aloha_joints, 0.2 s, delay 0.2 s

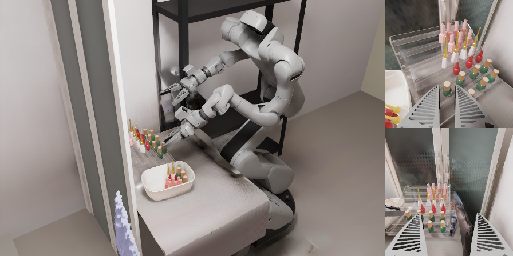R joints -127 4 7 -164 6 -17 5, 344 -264 223, 94 -2 -35, -3 -100 -2, 119. L joints 55 -8 30 -132 63 79 -59, 490 -39 129, 60 -42 -68, -57 -82 0, 34. Camera 1243 1311 1272, -46 -69 -56, -83 56 0
[0.967, -0.143, 0.529, -2.297, 1.103, 1.371, -1.037, 0.29, -2.222, 0.073, 0.128, -2.858, 0.101, -0.294, 0.084, 0.99]

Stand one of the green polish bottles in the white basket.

[0.958, -0.260, 0.480, -2.148, 1.116, 1.269, -0.987, 0.29, -2.222, 0.073, 0.128, -2.858, 0.101, -0.294, 0.084, 0.99]
